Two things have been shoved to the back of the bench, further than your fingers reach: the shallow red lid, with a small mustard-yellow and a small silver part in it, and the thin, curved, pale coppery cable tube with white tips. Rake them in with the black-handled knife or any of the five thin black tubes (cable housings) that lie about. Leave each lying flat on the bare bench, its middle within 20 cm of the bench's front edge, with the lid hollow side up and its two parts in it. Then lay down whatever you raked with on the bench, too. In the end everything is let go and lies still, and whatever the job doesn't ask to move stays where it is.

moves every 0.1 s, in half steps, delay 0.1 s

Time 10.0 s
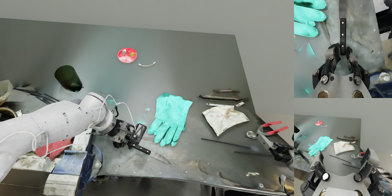C560 R592630302484529594599504516121e607665185 L482686304549584478459500409017e420583264

L502502498500500500484
L502502498500500500484
L500476502500498500490
L501452508500494500490
L499428532513494505490
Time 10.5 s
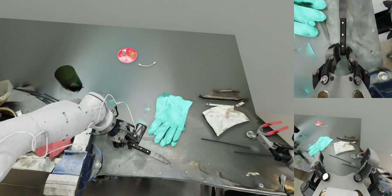C560 R592630302484529594599504516121e607665185 L482684304549584478460499408017e420581263

L493420549523498510490
L494418559531500513490
L492422563534500517490e533436465
L487430572536500517490e535446468
L478438581536500517490
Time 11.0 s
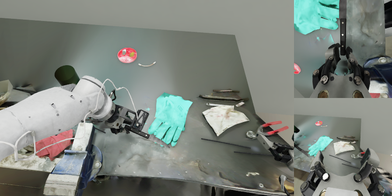C560 R592630302484529594599504516121e607665185 L480666316540592498461515409017e423569257

L474452579536500517490
L477460573534500515490
L486474546521500510490
L483476548521500510490
L478476562525500512490
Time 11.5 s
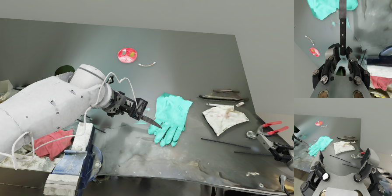C560 R592630302484529594599504516121e607665185 L475657332528593522458533415017e427563253

L480478558523500510490
L479480556523500510490
L474480563525500512490
L478482557521500510490
L478484557523500512490
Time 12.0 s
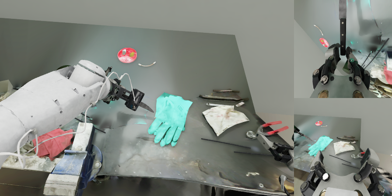C560 R592630302484529594599504516121e607665185 L469652347519589542454546424017e430563254

L476482565527500513490
L479486552521500510490
L479488552521500510490
L474486563527500513490
L480490546521500510490
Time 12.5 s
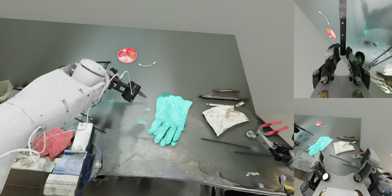C560 R592630302484529594599504516121e607665185 L463649361510579560448556435017e432566256

L480492546519500510490
L476488561525500514490
L477492555521500512490
L477498553519500510490
L472494563521500510490
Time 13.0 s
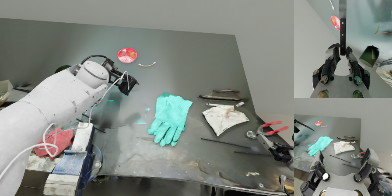C560 R592630302484529594599504516121e607665185 L458646374503567575442562447017e435571259

L470496565521500510490
L471500567523500512490
L469504569527500513490
L474506557521500512490
L477508547517500510490
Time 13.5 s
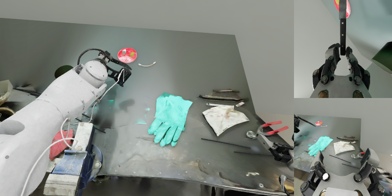C560 R592630302484529594599504516121e607665185 L451646390497550587436566460017e437582265

L482502544519500508490e498552518
L482504538515500507490
L485504530510498503490
L486498525510498503490
L495500515506500503490
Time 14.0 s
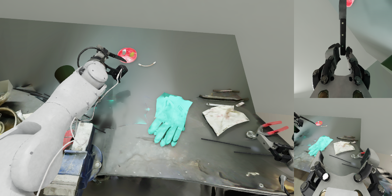C560 R592630302484529594599504516121e607665185 L446647399493538592432566468017e438593269

L497500512504502504490
L497496512506502503490
L495498513506500501490
L495500511
L495498513504500502490
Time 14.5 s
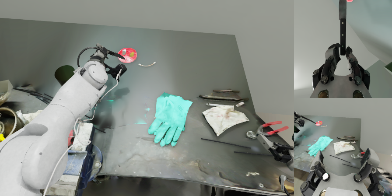C560 R592630302484529594599504516121e607665185 L445647402493534594431566471017e439598270

L495498513
L497500510504500504490
L499498506
hold
L500496502
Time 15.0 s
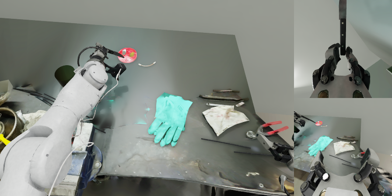C560 R592630302484529594599504516121e607665185 L444648404492531595430566473017e439602271

L500496502
L500496502
hold
hold
hold
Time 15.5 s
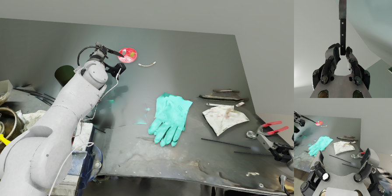C560 R592630302484529594599504516121e607665185 L444647404492531595429566473017e439603271

hold
L502512500
L502522500
L502528498496500500490
L502522498
L499506488488492497490
L496498478479486494490
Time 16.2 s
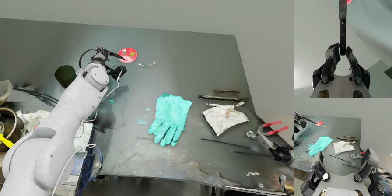C560 R592630302484529594599504516121e607665185 L444652404491533594430565471017e439604271

L495486470473494493490
L490484463469502495490
L477484468474514499490
L477486474480526500490
L475490474482530500490
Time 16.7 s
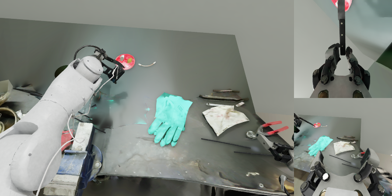C560 R592630302484529594599504516121e607665185 L443650396496554584430558459017e436592269

L481490474482530502490
L488492457478524502490
L494494440474518503490
L501496432476508500490
L503500429478500498490
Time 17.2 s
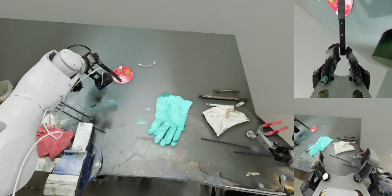C560 R592630302484529594599504516121e607665185 L441650386513570570420550465017e430583266

L503502449484500500490
L503500449486496497490
L504506435484492498490
L505502449488494497490
L507502449488496497490
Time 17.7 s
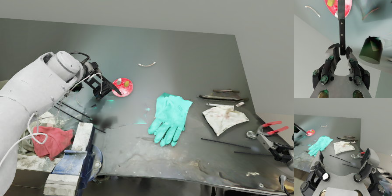C560 R592630302484529594599504516121e607665185 L442651371512580559422544456017e429572260

L508506435484492498490
L507504447488494499490
L509502447490496499490
L512504435488494497490
L511502445490494497490
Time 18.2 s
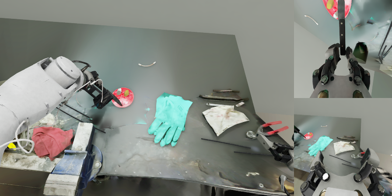C560 R592630302484529594599504516121e607665185 L443653358510585551425540448017e428565255

L512502442490496499490
L515504432490496499490e483472470
L516502440492496499490e481476474
L518502440492498499490
L519502432492496499490
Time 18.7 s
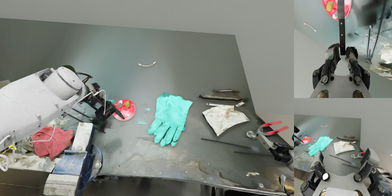C560 R592630302484529594599504516121e607665185 L446654344508589544427536442017e426558248

L518502438492496499490
L518502436492498499490
L517502430494498499490
L518502436494498499490
L516500434494496499490
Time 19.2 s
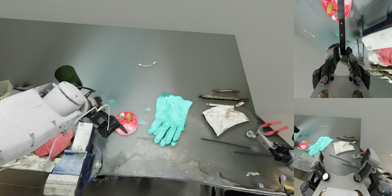C560 R592630302484529594599504516121e607665185 L450655328508592539429533438017e426552241

L513502428494496501490
L512502435494498501490e481484470
L512502435494496499490e477486470
L513502426494496497490
L510502443
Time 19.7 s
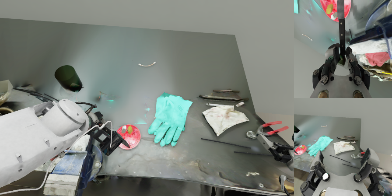C560 R592630302484529594599504516121e607665185 L452656312507593535432530433017e423548234

L509500453496498500490
L510500455
L508500459496500500490
L505500469e486496485
L504492480e487498487
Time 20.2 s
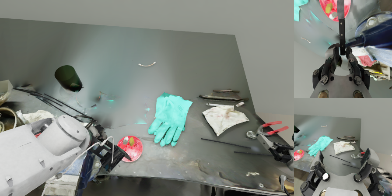C560 R592630302484529594599504516121e607665185 L454656302506594533433528432017e423545228

L504486483
L503466494
L504450500
L505460506
L505482506
